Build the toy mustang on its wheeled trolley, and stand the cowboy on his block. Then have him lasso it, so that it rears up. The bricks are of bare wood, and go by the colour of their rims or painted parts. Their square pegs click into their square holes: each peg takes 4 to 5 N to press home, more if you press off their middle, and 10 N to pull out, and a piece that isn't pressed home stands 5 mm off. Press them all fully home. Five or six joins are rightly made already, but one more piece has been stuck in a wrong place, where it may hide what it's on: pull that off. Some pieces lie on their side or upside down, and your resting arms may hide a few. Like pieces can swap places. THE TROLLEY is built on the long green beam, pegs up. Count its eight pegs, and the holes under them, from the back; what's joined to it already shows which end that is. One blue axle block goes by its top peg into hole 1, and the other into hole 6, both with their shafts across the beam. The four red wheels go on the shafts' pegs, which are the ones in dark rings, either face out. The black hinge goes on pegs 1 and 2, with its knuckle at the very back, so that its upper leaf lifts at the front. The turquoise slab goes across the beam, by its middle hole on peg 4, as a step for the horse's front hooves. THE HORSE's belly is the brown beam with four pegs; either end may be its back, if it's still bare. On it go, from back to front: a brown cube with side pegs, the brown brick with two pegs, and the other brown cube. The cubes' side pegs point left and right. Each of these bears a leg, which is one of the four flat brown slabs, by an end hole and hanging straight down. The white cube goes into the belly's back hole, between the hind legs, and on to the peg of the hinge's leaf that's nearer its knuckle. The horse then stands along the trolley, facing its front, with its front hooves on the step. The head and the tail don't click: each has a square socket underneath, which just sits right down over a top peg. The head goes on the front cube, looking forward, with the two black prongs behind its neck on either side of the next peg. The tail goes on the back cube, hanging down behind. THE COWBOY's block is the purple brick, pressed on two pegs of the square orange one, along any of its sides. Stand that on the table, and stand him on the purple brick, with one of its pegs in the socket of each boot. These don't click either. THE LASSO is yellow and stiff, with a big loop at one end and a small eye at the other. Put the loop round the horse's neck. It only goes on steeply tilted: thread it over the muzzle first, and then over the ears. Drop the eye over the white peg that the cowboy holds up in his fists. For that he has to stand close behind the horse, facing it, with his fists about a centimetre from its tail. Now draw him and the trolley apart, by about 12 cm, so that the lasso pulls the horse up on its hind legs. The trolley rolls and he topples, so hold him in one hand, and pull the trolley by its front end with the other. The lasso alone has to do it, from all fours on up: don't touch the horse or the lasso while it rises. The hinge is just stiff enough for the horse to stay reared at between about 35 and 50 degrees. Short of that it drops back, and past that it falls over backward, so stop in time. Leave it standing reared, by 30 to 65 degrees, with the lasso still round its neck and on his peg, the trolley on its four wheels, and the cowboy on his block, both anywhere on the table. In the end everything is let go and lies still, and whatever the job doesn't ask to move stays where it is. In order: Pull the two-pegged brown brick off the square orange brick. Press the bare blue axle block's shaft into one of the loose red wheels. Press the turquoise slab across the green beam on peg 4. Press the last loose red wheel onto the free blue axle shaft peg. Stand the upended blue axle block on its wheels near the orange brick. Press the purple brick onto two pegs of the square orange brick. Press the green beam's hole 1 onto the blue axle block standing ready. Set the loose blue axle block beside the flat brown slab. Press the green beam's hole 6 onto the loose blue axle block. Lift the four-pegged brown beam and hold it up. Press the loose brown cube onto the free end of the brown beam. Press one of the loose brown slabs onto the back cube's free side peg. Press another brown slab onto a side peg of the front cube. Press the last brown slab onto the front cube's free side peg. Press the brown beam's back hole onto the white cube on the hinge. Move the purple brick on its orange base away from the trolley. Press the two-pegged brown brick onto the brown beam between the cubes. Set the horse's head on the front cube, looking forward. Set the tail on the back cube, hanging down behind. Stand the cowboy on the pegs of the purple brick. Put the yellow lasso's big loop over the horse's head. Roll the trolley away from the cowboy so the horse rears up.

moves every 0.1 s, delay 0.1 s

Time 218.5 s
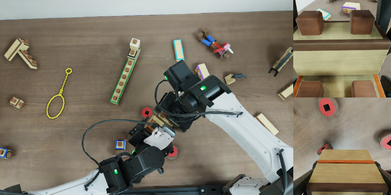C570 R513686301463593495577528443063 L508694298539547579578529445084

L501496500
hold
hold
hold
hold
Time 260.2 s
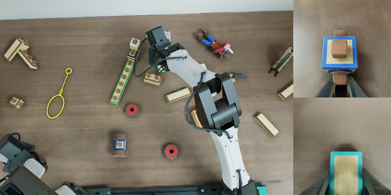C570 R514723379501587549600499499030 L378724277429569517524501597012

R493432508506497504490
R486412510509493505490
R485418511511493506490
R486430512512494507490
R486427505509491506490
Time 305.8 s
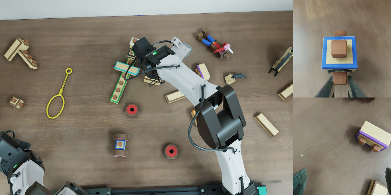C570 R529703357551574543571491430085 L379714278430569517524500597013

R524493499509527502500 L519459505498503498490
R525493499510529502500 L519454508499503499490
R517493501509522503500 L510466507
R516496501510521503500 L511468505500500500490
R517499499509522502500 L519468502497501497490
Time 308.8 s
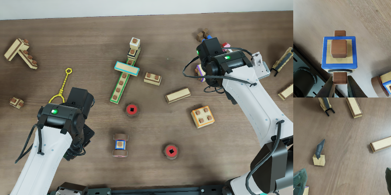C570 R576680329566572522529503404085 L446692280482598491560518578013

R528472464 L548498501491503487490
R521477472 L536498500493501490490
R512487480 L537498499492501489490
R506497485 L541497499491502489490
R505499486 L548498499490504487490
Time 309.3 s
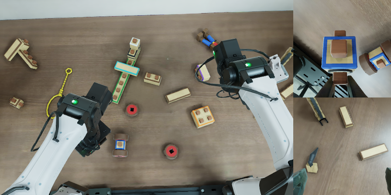C570 R583672323566572523530503405085 L460692280492598483567518572013

R505499487 L536498498492502490490
R505499487 L537497497492502489490
R505499487 L542497499491502488490
R505499487 L550497499489504487490
R505499487 L538498498491502490490
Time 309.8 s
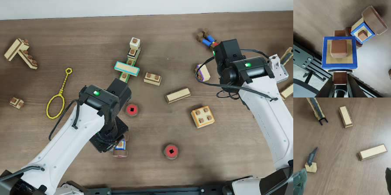C570 R583672323566572523530503405085 L474692281503596473573516566013

R505499487 L539497498492502489490
R503497490 L543497499491503488490
R502496494 L550497499489504486490
R501498497 L538498498491503489490
R501500498 L539499498491503488490
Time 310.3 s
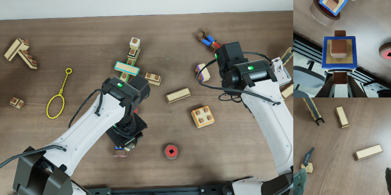C570 R584672321566572522530502405085 L489692281512592463579514560013

R500500498 L543500498491504488490
R500500498 L550502498489506486490
R500500498 L538501497491505489490
R500500498 L538502497491505488490
R500500498 L542503497491505487490
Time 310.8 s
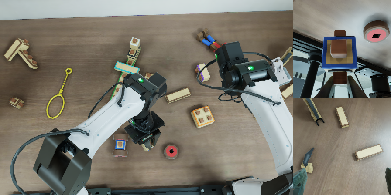C570 R584672321566572522530502405085 L503694281521586454583510555013

R500500498 L546506497490506486490
L537505496490505489490
L528508496492503490490
L522511497494502492490
L518513496495502493490
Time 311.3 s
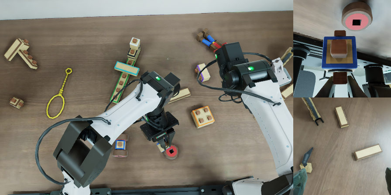C570 R584672320566572522530501405085 L515697282527580446586504550013

L515513495494502495490
L512511494494502496490
L510511493495502497490
L509510494495502497490
L508510493495502497490
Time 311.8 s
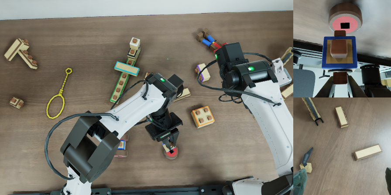C570 R584672320566572522530501405085 L519701282530577444587501549013

L508512493495502498490
L507511493495502498490
L505508492495502499490
L504506493495501499490
L504505493495501498490
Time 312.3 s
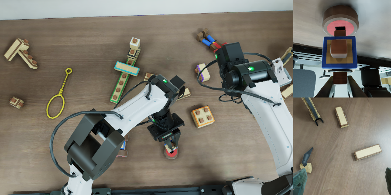C570 R584672320566572522530501404085 L520704282530577443588501548013

L504504493495501498490
L504504493496501499490
L503505494496501499490
L503505494496501499490
L503505494496501499490
L503505494496501499490
L503505494496501499490
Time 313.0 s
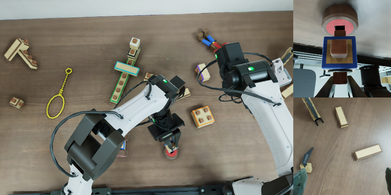C570 R584672320566572522529502404085 L521704282531576443588500548013

L502504494496501499490
L501502495
L500501497
L500501498
L499501498
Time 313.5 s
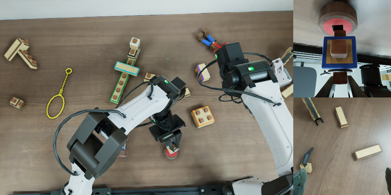C570 R584672320566572522529502404085 L522704281532574441588500547013

L499501498
L499501498
L499501498
L499501498
L499501498
L499501498
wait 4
L500499499
L500497499
L500496499
L500496499
L500496500
L500496500
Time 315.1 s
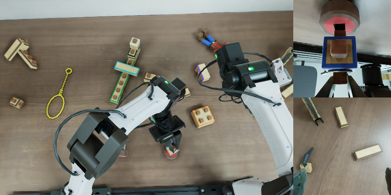C570 R584672320566572522529502404085 L522705280531574440588501547013

L500496500
L500496500
L500496500
L500496500
L500496500
L501497501
L501497501
L501497501
L501497501
L501497501
L501497501
L501497501
L501497501
L501497501
L501497501
L501497501
L501497501
L501497501
L501497501
L501497501
L501497501
L501498501
L501498501
hold
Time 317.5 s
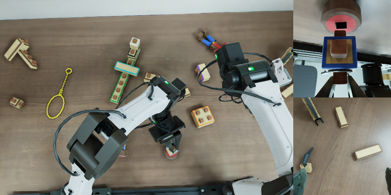C570 R584672320566572522529502404085 L521704280531573440588501547013

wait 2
L501502501501497499490
L501505500500495499490
L499507498499494500490
L495511494497494503490
L495513494496493503490
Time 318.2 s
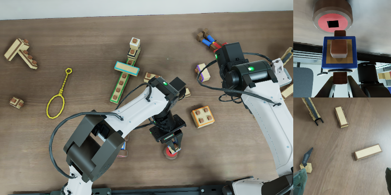C570 R584672320566572522529502404085 L523704281535574443586497550013

L495510495497495503490
L495507495497496503490
L495506496497498502490
L495507496497499502490
L494507496498499502490
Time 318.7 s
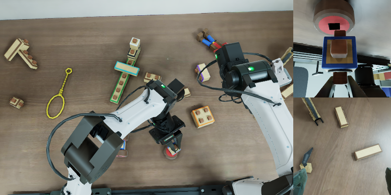C570 R584672320566572522529502404085 L523705281538574444584498554013

L495508496
L494508496498499502490
L494507496
L494507496
L495507496
L495507496
L495507496
L495507496
L495507496
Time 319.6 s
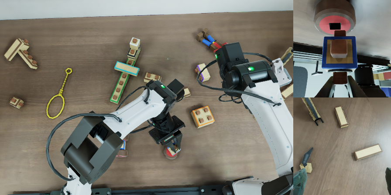C570 R584672320566572522529502404085 L523705280538574444584499555013

L496506497
L497504499
L498502500
L499502500
L499502500
L499502500
L498502500
L498502500
hold
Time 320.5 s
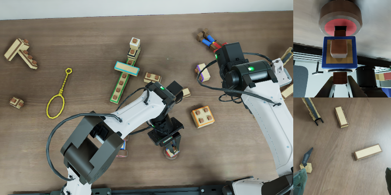C570 R584672320566572522529502404085 L522706279537573443584501555013

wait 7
L500501501
L501501502
L501501502
L501501502
L501501502
L501501502
L501501502
L501501502
L501501502
L501501502
L501501502
L501501502
L501501502
L501501502
L501501502
L501501502
L500502501
L500502501
L500502501
L500502501
L500502501
L500502501
L500502501
L500502501
hold
hold
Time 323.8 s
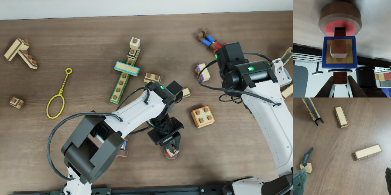C570 R584672320566572521529501404085 L522707280537573443584500555013

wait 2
L500503499500499501490
L500506499499499502490
L498507498498499502490
L497509497497499503490
L497511496497500504490
L496512496497500505490
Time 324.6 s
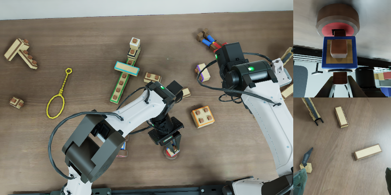C570 R584672320566572521529501404085 L523707280538572442583500555013

L496512496497500505490
L495512497498500505490
L494512497499500505490
L493512497499501506490
L493512496499501506490
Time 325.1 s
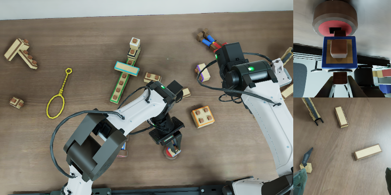C570 R584672320566572521529501404085 L524707280539571441583500556013

L493512497500501506490
L493512497500501506490
L493512497500501506490
L493512497500501506490
L493512497500501506490
L493512497500501506490
L493512497500501506490
L498503498499500502490
L504494499499499497490
L498480499502501500490
L493465498504502504490
L495472500505502502490
L499485503507502499490
L499494501506501498490
L499497500505501498490
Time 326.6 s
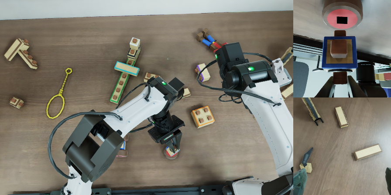C570 R584672320566572521529501404085 L522703280535573441583504555013

L498496498503501498490
L497498496
L497500495
L496502495
L495501494
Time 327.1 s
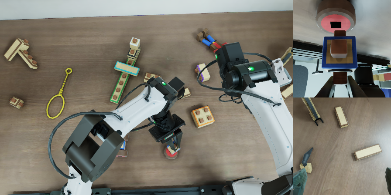C570 R584672320566572521529501404085 L523704281536574443584501555013

L495499494
L496498494
L496498494
L496498494
L496497494
L496497494
L496497495
L496497495
L496497495
L497497495
L497497495
L496497495
L496497495
L496498495
L497497495
L496497494
L496497494
L496497495
L496497495
L496498494
L497498494
L496497494
L496497495
L496497495
L497500495
L497503495
L496504494
L496505493
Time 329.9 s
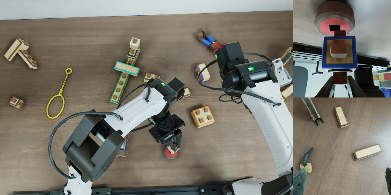C570 R584672320566572521529501404085 L523705281537574444584500555013

L496506493
L496504493
L496503493
L496502493
L496502493
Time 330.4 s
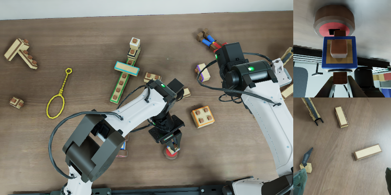C570 R584672320566572521529501404085 L523706281537574444584499555013

L496502493
L496502493
L496502493
L497500495
L499499497
L499498497
L499498497
L499498497
L499498497
L499498497
L500498498
L500499498
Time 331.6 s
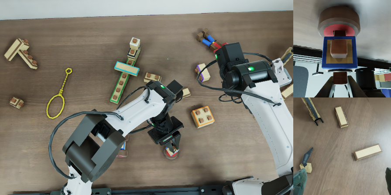C570 R584672320566572521529501404085 L522707280536574443584501555013

hold
L500499498
L500499498
L500499498
L500498498
L500499498
hold
L500499499
L500499498
L500499498
L500499498
L500498499
L500499498
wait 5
L501497503
L501497503
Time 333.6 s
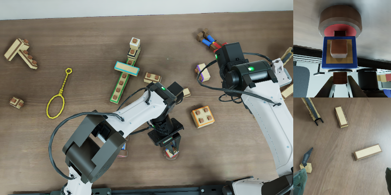C570 R584672320566572521529501404085 L522708279535574443584501554013

L501497503
L501497503
L501497503
L501497503
L501497503
L501497503
L501497503
L501497503
L501497502
L502497502
L502497502
L501500501
L501503501499500500490
L500505501
L500508500498500502490
L500508500
L500508500
L500507500
L500508501
L500507501
L500507501
L500508500
L500508500
L500507500
L500508500
L500508501
L500507501
L500508500
L500508500
L500508500
L500508500
L500507501
L500507501
L501506501
L501504501
L501504501
L501504501
L501504501
L501504501
L501503501
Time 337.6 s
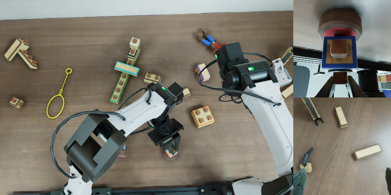C570 R584672320566572521529501404085 L522709279535574442584503554013

L501503501
L500503500
L500503500
L500501500
L500498499500500499490
L499478499502500498490
L499458499503500497490
L500465500504500497490
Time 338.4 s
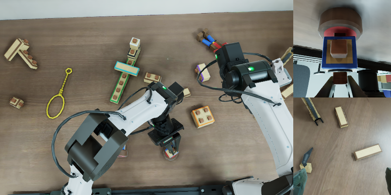C570 R584672320566572521529501404085 L521707279533573440584505554013

L503477503506500495490
L501491502504500496490
L500498501503500498490
L499498499
L497500498
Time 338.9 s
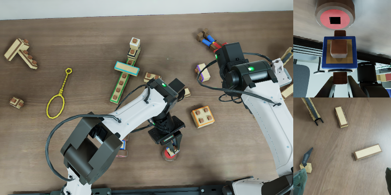C570 R584672320566572521529501404085 L522702280535574443584501554013

L496503497
L496504497
L495503495
L495501495
L495501495
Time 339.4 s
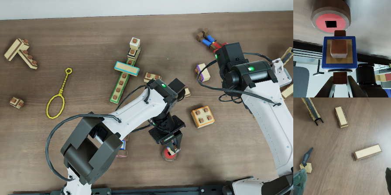C570 R584672320566572521529501404085 L523703280536575444584500554013

L495501495
L495501495
L495500495
L495500496
L495500496
L496500496
L496500496
L496500496
L496500496
L496500496
L496499496
L497498497
L499497499
L499496500
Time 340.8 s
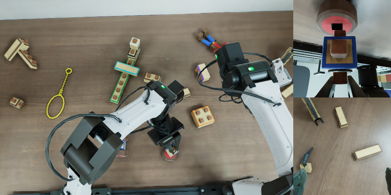C570 R584672320566572521529501404085 L521705279535574443584502554013

L500496500
L500496500
L500496500
L500496500
L500496500
L500496500
L500496500
L500496500
L500498500
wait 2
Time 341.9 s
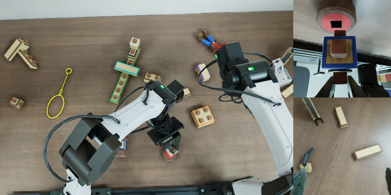C570 R584672320566572521529501404085 L521704279535575443584501554013

hold
L499503499
L498506498
L498507498
L498506498
L499506498
L499504498
